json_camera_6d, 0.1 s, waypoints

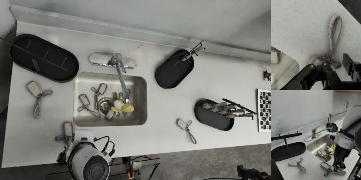R -278 236 733, -52 8 85, -67 58 -47, 31. Camera 1018, 36 -16 -92
{"arm": {"position": [-0.278, 0.236, 0.733], "rotation": [0.531, 0.811, 0.244, -0.669, 0.578, -0.466], "gripper": 0.031}}

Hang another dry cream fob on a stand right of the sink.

{"arm": {"position": [-0.278, 0.238, 0.733], "rotation": [0.530, 0.813, 0.241, -0.670, 0.576, -0.469], "gripper": 0.031}}
